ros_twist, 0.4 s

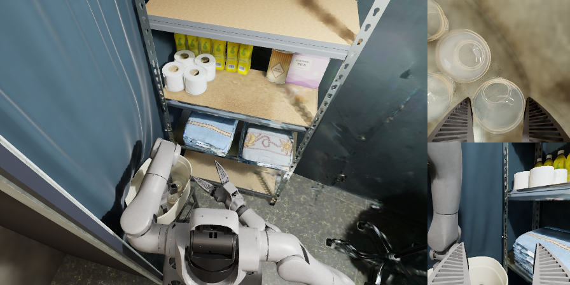R 373 60 489, 74 67 -4, 67 -74 0, 115. L 322 316 66, -16 5 -99, -85 -51 11, 94. Camera -182 -8 1538, 56 3 -83, 6 -100 1

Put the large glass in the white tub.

right_twist: {linear: {x: 0.000, y: 0.000, z: 0.000}, angular: {x: 0.00, y: 0.00, z: 0.00}}
right_gripper: {position: 0.116}
left_twist: {linear: {x: 0.000, y: 0.000, z: -0.002}, angular: {x: 0.00, y: 0.00, z: -0.01}}
left_gripper: {position: 0.110}
